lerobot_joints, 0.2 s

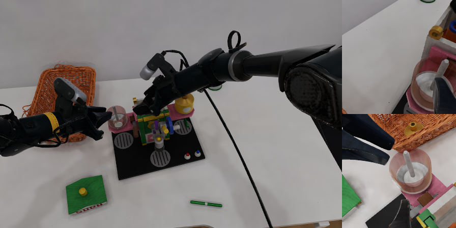R joints 23 130 -88 72 39 -94, 435 21 193, 18 75 -64, 90 -39 -20, 67. L joints -6 117 -47 56 -45 -24, 415 127 184, 58 -64 -50, -74 -67 0, 16. Camera 8 -5 695, 60 -7 -80, -11 -99 0
{"right_j1.pos": 22.7, "right_j2.pos": 129.7, "right_j3.pos": -87.9, "right_j4.pos": 71.5, "right_j5.pos": 39.5, "right_j6.pos": -93.9, "right_grip.pos": 68, "left_j1.pos": -6.0, "left_j2.pos": 116.7, "left_j3.pos": -47.3, "left_j4.pos": 55.7, "left_j5.pos": -45.2, "left_j6.pos": -24.4, "left_grip.pos": 16}

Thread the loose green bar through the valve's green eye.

{"right_j1.pos": 22.7, "right_j2.pos": 129.7, "right_j3.pos": -87.9, "right_j4.pos": 71.5, "right_j5.pos": 39.5, "right_j6.pos": -93.9, "right_grip.pos": 67, "left_j1.pos": -5.7, "left_j2.pos": 116.2, "left_j3.pos": -47.1, "left_j4.pos": 56.7, "left_j5.pos": -46.1, "left_j6.pos": -24.7, "left_grip.pos": 16}
